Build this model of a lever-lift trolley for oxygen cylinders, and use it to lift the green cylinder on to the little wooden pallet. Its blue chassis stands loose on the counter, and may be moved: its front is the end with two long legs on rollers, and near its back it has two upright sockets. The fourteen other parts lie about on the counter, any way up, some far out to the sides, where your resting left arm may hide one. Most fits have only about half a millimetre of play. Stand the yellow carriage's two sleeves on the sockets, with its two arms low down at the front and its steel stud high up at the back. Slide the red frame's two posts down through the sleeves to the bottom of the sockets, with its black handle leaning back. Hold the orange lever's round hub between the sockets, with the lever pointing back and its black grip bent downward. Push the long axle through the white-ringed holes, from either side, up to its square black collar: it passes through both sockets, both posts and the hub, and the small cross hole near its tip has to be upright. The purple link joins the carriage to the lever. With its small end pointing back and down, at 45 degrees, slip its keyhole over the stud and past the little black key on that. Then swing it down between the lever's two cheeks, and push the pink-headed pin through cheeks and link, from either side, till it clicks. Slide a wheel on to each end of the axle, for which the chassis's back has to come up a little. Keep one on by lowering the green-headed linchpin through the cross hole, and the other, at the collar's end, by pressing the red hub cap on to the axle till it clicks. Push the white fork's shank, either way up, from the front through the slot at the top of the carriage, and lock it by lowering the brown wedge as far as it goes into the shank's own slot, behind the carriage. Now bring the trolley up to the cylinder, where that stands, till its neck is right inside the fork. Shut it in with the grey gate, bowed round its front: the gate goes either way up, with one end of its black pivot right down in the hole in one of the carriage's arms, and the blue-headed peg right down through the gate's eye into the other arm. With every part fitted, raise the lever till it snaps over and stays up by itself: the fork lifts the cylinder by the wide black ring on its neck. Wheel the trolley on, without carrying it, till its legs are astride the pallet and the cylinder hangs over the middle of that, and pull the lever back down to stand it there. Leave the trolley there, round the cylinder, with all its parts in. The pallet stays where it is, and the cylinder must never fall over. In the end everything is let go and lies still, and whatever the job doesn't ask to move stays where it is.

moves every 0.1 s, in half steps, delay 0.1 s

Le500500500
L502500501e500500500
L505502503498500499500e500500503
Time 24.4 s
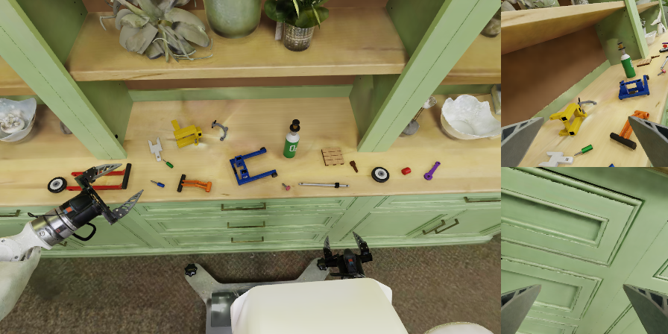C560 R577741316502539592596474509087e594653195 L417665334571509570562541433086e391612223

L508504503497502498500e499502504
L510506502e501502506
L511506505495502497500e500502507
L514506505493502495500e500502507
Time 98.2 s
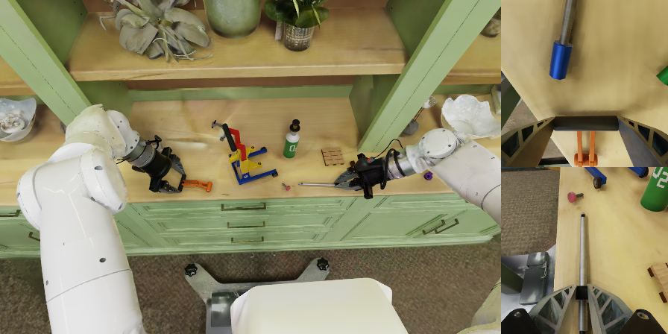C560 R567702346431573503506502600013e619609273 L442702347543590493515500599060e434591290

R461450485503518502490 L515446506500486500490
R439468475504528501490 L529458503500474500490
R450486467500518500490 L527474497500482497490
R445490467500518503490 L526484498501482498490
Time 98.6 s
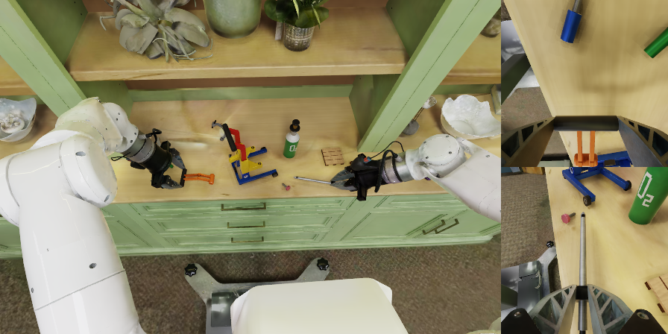C560 R559695343433573515521500598013e626605263 L446693348544590498503500600060e435581289

R440494470500528503490 L529492501500474500490
R451498466499518502490 L527492497498484499490
R449498465499518502490 L527494499500482500490
R442500467502530501490 L533496501500474500490
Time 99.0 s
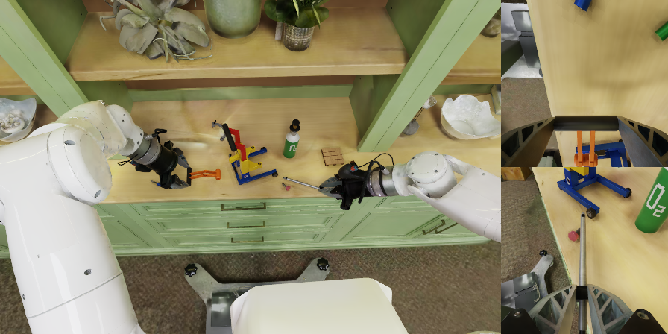C560 R551695339437572528540499592013e629604256 L451692349543590506487500599060e437574287

R449500465500518503490 L528494498498484499490
R449502462499518502490 L530498502498482499490
R446504469500530500490 L540500506500474500490
R447504463498518503490 L539498500501484498490
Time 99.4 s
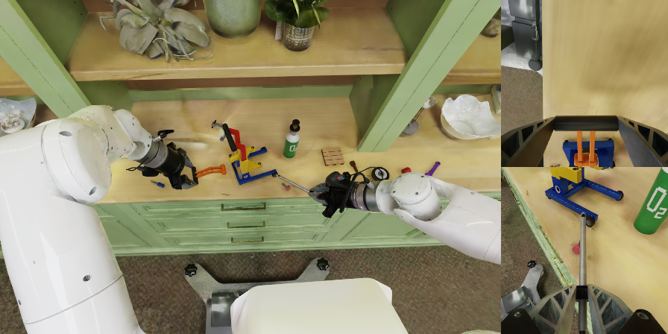C560 R542695335443572540555498584013e630604253 L455692349541590511473500596060e439570286

R447506461496518502490 L543504505501494498490
R444506466500530500490 L545514512500494497490
R445504459499516502490 L541514507
R445506459498516503490e487534522 L522508500
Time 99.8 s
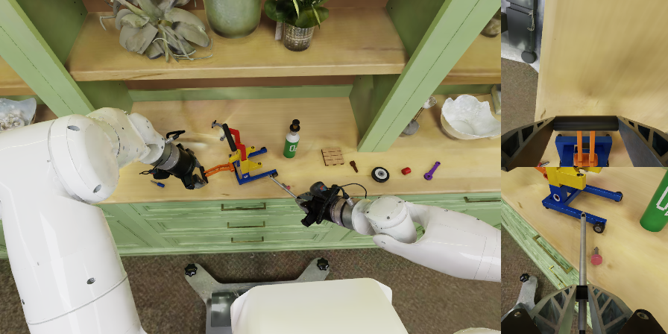C560 R531696328450571549569499573013e629608256 L462694350541590514466500594060e442568286

R444504468500530500490e474550541 L510500502
R443502463498518503490 L510500502
R442504464498518503490 L510500502
R446506472500530500490 L510500502
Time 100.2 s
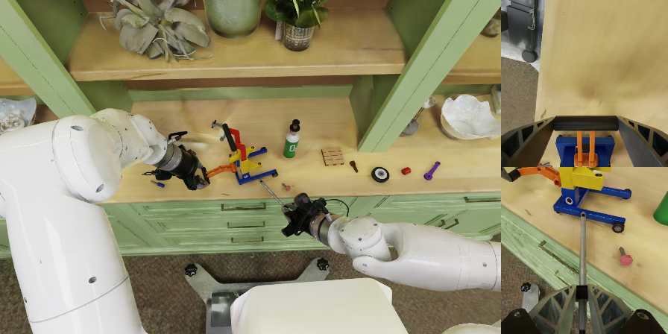C560 R523697325462571559582497557013e624616263 L462694350541590514466500594060e443569286

R442502464498516503490 L510500502
R452502471498514503490 L510498502
R461502483500520500490 L507498500
R454504478499516502490 L504500501
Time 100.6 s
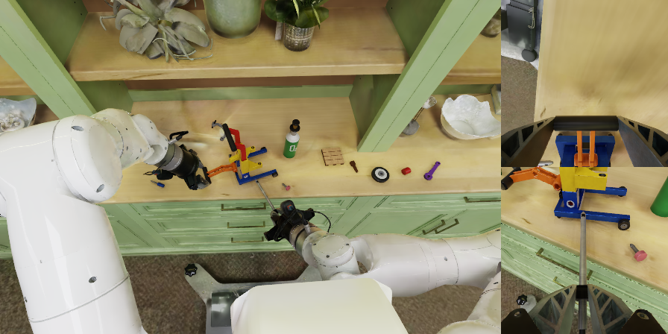C560 R515697321469571564589498546013e615625272 L463694351541590514466500594060e443569286

R464506485499512502490 L504500501
R480504491499506502490 L504500501
R486502500500504500490e479524502
R488502506500506500490e479522502
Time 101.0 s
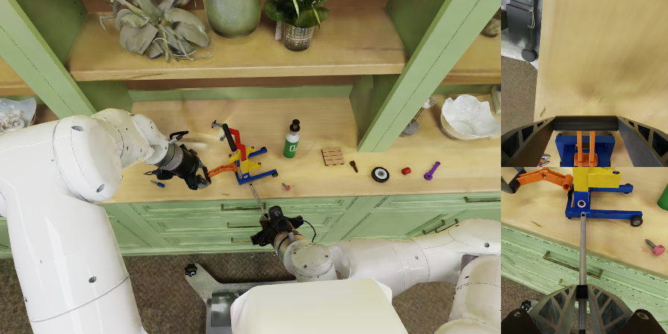C560 R509698318474571566592498539013e606633277 L463694351541590514466500594060e443569286

R485502507
R488502506500504500490
R490500508500506500490
R488502506
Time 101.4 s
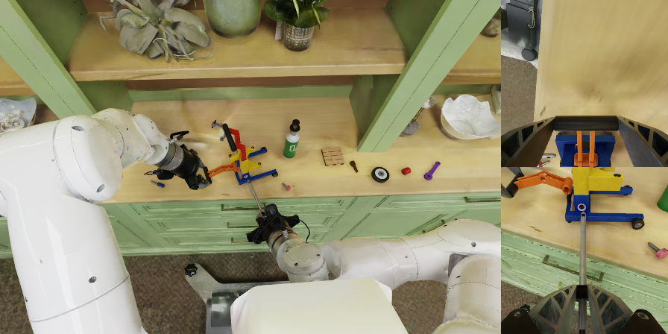C560 R506698320475570567593499536013e603636278 L464694351541590514466501594060e443569287

R490502508498504499490
R495502504
R496498502
hold
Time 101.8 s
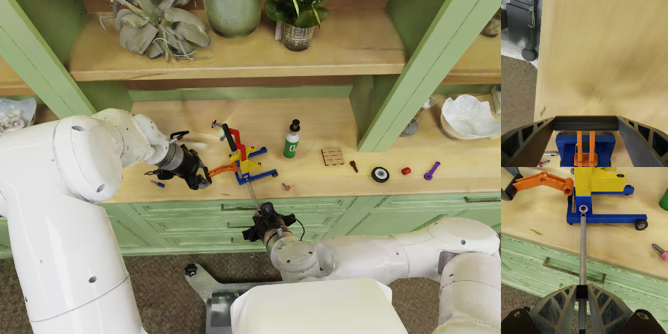C560 R504698321477571567594499534013e600637279 L464694351541590514466501594060e443569287

hold
L503502500
L506506502500500503490
L504506501
L504502498
hold
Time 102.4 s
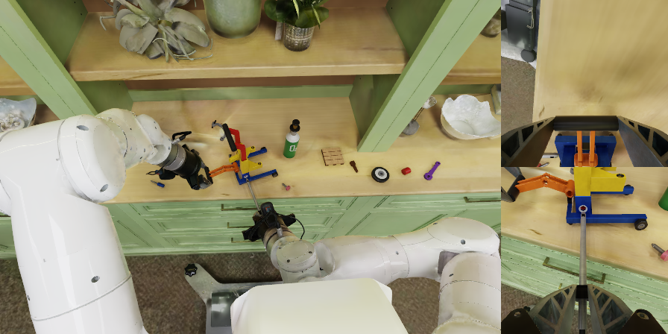C560 R504698321477571567594499534013e600637279 L465695351540590514466500594059e444569287

hold
hold
L505504503
L510506507
L514508505
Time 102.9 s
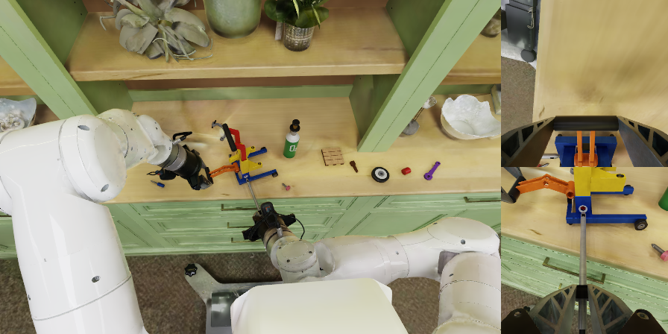C560 R504698321477571567594499534013e600637279 L465695351540590514466500594059e444569287

L514508505
L508506503
L507506505
L509508504
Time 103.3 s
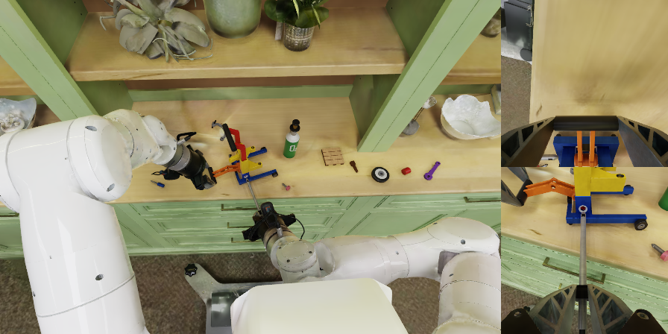C560 R504698321477571567594499534013e600637279 L467696352540590514466500594059e445570288

L509506504
L509506504
L511506505
L508504503
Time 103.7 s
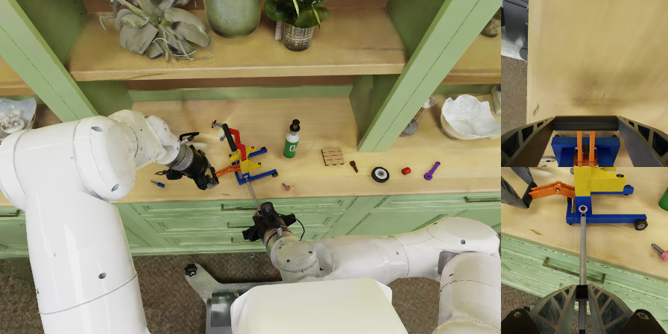C560 R504698321477571567594499534013e600637279 L469698353540590514466500594059e446571289

hold
hold
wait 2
R499500504
R496500509
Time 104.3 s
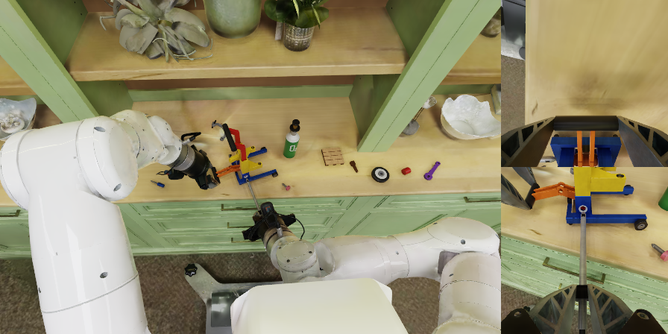C560 R504698321477571567594498534013e600637279 L470698353540590514466500594059e446572289

R494498513
R492498511
R494498513
R494500513
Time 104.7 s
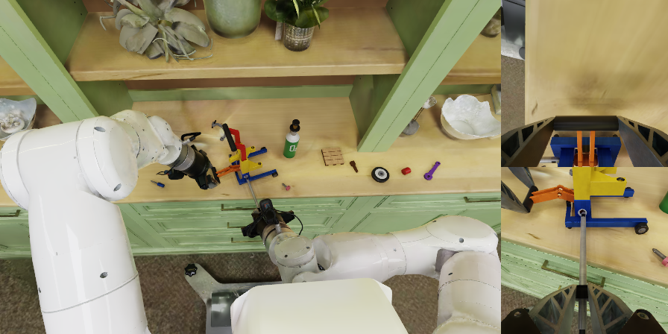C560 R504698323477571567594498534013e599637280 L470698353540590514466500594059e446572289

R494500513
R494500513
R497500508
hold
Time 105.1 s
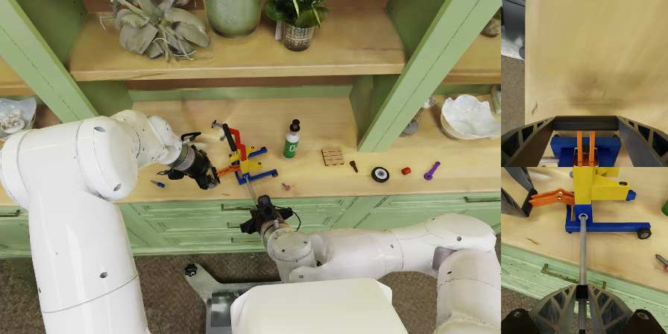C560 R503698326477571567594498534013e598636281 L470698353540590514466500594059e446572289

hold
hold
R499500504
R497500508
R496500512
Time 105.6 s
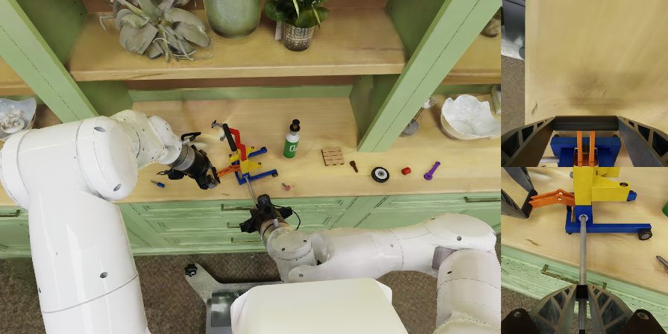C560 R502698326477571567594498534013e598636281 L470698353540590514466500594059e446572289

R496500512
R496500512
R495500511
R498500506
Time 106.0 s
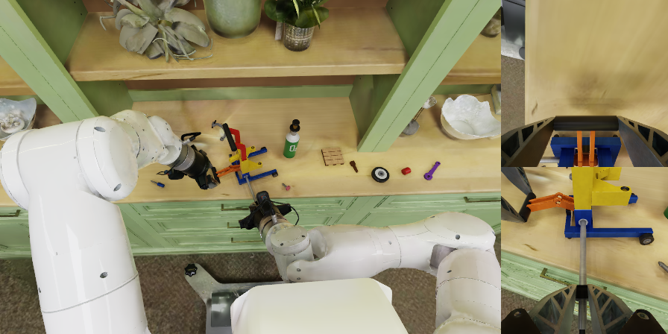C560 R502698328477571567594498534013e597636282 L470698353540590514466500594059e446572289

hold
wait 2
R496500512
R491500523
R489500529
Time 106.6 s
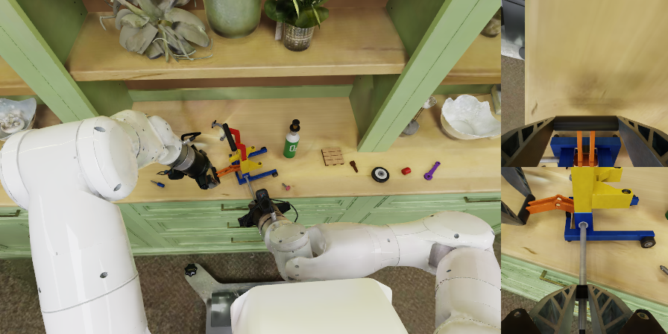C560 R501698330477571566594499534014e597636282 L470698353540590514466500594059e446572289

R489500529
R489500529
R491500528
R491500528
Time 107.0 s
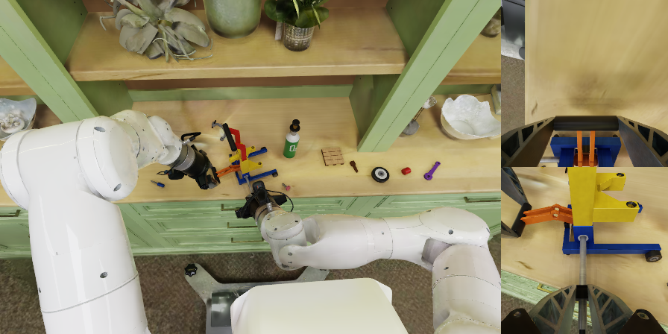C560 R499698336477571566594499534014e594635284 L470698353540590514466500594059e446572289

R489500529
R489500529
R492500526
R495500518
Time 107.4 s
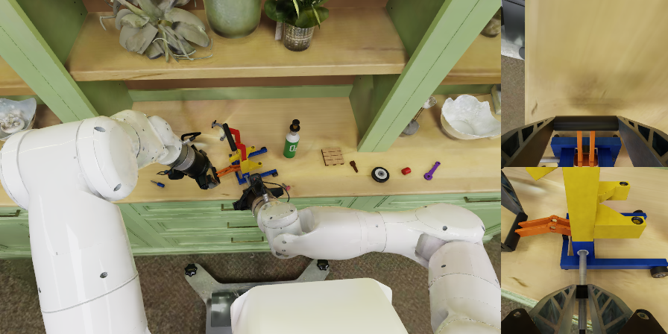C560 R497698342477571566594499534014e592635286 L470698353540590514466500594059e446572289

R495498514
R495498514
R495500514
R496500512
